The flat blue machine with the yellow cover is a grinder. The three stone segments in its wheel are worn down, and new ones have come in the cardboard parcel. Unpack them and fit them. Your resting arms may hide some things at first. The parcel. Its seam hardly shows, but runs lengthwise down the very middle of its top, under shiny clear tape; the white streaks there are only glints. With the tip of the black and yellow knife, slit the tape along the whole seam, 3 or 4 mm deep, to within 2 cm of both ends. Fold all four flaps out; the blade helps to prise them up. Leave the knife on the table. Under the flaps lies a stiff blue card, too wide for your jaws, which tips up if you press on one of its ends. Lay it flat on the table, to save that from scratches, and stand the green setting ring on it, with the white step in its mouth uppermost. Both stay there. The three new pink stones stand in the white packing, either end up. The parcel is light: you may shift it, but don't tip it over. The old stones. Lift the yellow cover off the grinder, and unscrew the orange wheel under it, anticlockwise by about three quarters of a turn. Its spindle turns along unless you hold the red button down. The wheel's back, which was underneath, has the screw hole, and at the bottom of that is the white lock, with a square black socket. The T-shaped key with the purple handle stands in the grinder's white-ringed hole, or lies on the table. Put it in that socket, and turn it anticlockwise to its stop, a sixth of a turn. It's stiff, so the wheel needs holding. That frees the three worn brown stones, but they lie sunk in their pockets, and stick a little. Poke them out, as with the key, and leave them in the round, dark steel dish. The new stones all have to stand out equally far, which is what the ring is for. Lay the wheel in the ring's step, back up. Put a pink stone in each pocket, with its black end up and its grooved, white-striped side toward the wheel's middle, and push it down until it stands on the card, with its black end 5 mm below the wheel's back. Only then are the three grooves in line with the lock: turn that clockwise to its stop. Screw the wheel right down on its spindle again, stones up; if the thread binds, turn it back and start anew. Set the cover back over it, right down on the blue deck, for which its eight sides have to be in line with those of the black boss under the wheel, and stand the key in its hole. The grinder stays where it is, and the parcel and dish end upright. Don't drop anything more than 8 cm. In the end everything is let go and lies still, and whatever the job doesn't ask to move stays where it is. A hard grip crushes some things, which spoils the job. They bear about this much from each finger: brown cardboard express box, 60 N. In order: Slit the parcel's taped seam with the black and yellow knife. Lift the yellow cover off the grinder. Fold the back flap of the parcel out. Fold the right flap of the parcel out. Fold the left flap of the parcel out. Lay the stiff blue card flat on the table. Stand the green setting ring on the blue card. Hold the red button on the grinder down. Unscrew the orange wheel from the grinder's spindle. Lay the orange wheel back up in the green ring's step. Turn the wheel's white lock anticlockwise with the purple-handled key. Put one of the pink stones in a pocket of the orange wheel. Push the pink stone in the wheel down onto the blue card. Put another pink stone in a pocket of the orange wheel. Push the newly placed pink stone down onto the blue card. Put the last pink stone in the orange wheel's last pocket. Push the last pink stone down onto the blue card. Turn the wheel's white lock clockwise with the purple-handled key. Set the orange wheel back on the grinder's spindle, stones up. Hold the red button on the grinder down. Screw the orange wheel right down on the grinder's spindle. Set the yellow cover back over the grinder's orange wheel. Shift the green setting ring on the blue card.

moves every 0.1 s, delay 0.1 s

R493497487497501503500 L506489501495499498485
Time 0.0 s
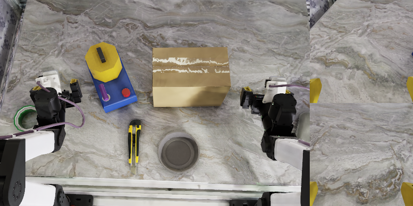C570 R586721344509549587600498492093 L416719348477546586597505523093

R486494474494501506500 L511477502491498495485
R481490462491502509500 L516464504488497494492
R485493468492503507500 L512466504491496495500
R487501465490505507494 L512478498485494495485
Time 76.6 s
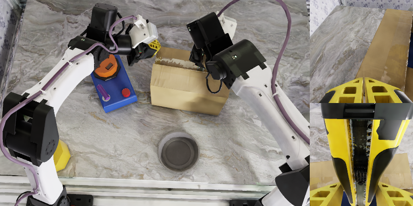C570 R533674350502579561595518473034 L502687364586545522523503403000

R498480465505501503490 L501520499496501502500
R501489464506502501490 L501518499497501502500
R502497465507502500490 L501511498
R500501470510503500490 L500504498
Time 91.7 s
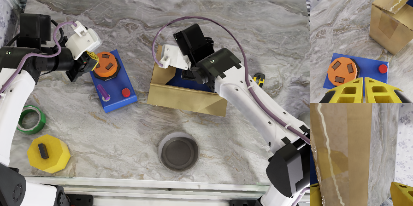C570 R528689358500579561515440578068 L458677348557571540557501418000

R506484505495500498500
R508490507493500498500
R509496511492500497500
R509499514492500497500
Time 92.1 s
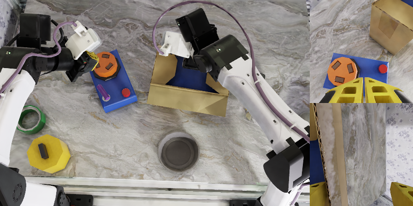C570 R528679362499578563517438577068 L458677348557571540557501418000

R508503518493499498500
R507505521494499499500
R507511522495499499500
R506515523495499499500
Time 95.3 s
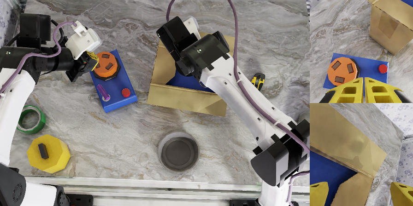C570 R536679355536571560580443520068 L458677348557571540557501418000

R515501477505524503500
R514503481504520502500
R512505484503517500500
R511508485502515499500
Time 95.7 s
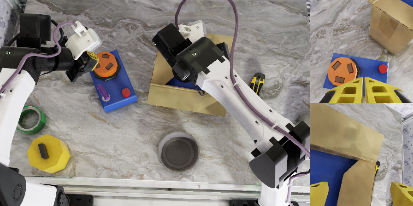C570 R537679350541571557587451499068 L458677348557571540557501418000

R510509486501514498500
R510511486500513497500
R510511487499511495500
R510510489498508494500
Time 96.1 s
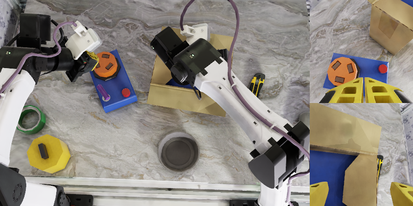C570 R537680347543571555589456487068 L458677348557571540557501418000

R510508491498505493500
R510506492497504492500
R510506492497503492500
R510506492496503491500
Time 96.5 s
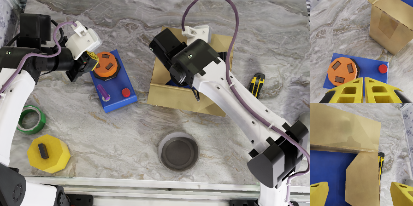C570 R537681347544572554589458483068 L458677348557571540557501418000

R510506493497502491500
R508505494497501492500
R506502495498501495500
R505501496498501496500
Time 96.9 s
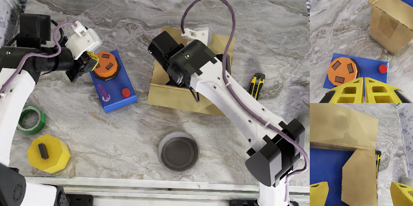C570 R538682346548570552587454482068 L458677348557571540557501418000

R504502497
R502502499
hold
hold
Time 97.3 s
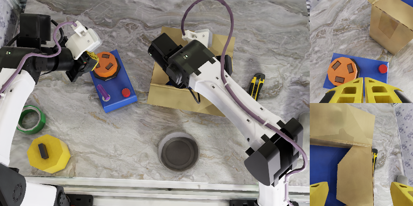C570 R540682345551570551585451482068 L458677348557571540557501418000

hold
R496508504502499503500
R493517507505499505500
R495525507505499505500
R498523507505499506500
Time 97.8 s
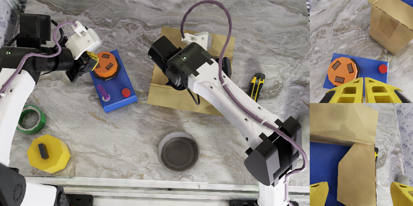C570 R540687344552570549584449483068 L458677348557571540557501418000

R502517505506499506500
R506513503505499505500
R509503500504498504500
R513498498501499503500
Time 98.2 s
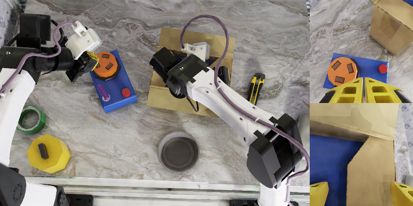C570 R541696344552569551584449482068 L458677348557571540557501418000

R516496498
R518495497
R517495497
R516494497499497502500
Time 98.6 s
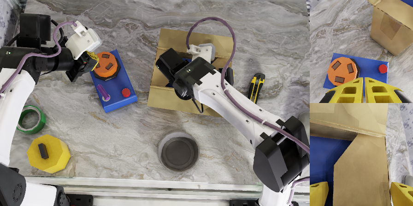C570 R545697343552569551584450481068 L458677348557571540557501418000

R511494498499497502500
R507495499499498502500
R509487497498499501500
R512478494497499500500
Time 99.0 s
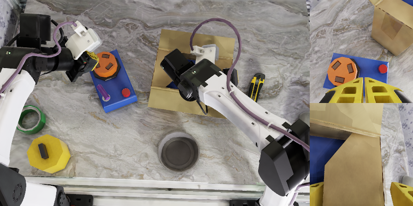C570 R547696343552568551584449483069 L458677348557571540557501418000

R515470494497499501500
R516462495
R518459497501500504500
R520460498502500504500
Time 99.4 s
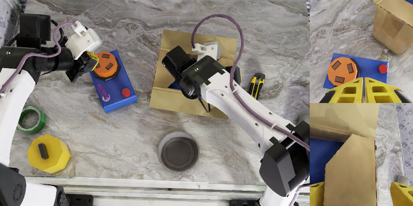C570 R548692342553569550584447484069 L458677348557571540557501418000

R524465497502499504500
R525468498502499504500
R526474499503499505500
R527480499503499505500
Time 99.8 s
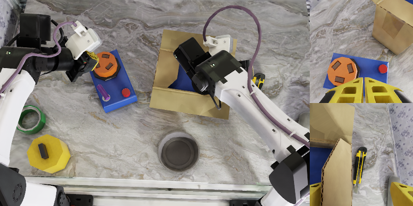C570 R555684342553568551584449482069 L458677348557571540557501418000

R526489498503498505500
R524496500503497505500
R521503502504497506500
R518506504504497506500
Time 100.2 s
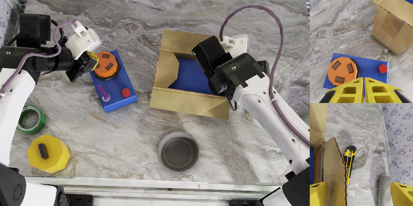C570 R564682340554568550583448481069 L458677348557571540557501418000

R514511505505497507500
R511514506505497507500
R508519503503497506500
R506521500501497505500
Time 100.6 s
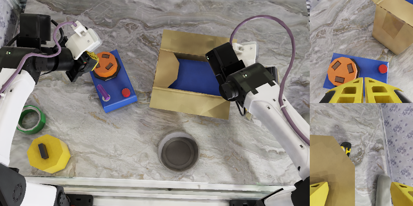C570 R571688338555568549583447482069 L458677348557571540557501418000

R501513501501497505500
R499508502501497505500
R501489497496497503500
R503471491493497502500
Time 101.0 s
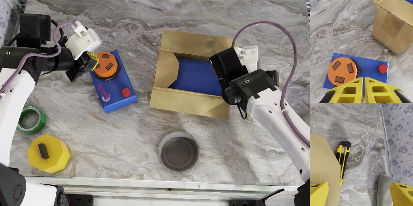C570 R572690338554567550583447482068 L458677348557571540557501418000

R495460496495497507500
R486457503499498513500
R473475505498498520500
R464494505495498525500
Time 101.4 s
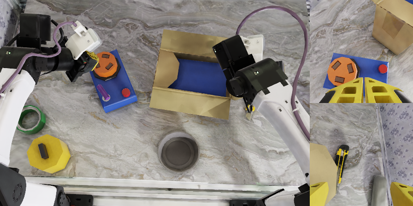C570 R570677339550570551585451483068 L458677348557571540557501418000

R456505505493498530500
R451506506494497533500
R448503506495497534500
R446500506496497535500
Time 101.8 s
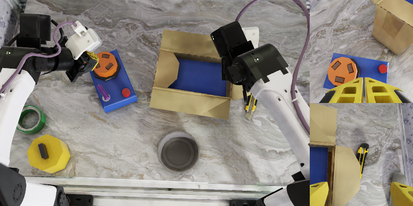C570 R560677341534581548594470485068 L458677348557571540557501418000

R443498507496497536500
R442497508496497536500
R440494509496497536500
R438491510497496537500
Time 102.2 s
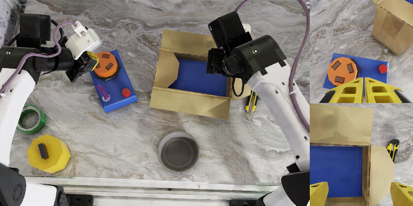C570 R548678343510589544599496485069 L458677348557571540557501418000

R436489512498496538500
R434487514499496539500
R435488515500496537500
R439488515500495535500
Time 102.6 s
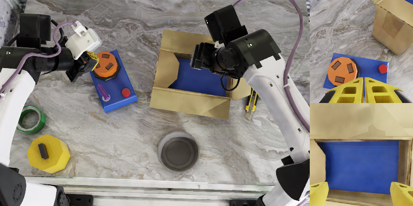C570 R535680345487591539596521483069 L458677348557571540557501418000

R445488513501495531500
R452490511501495527500
R458491509501496524500
R463495507501496520500
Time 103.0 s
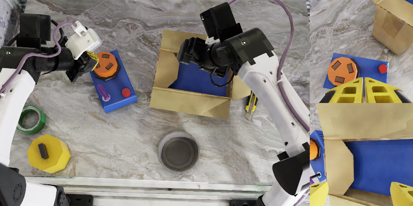C570 R525680347469588537590540482069 L458677348557571540557501418000

R468497506500495518500
R471498506500495516500
R472497506501495516500
R473497505501495515500
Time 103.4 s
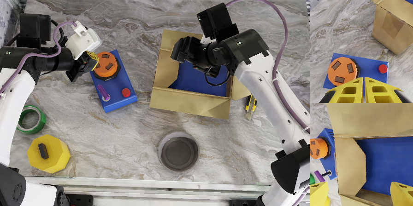C570 R520682348461585535586547480069 L458677348557571540557501418000

R474496505501495515500
R476494505502495513500
R478493505503495512500
R481493504503495511500
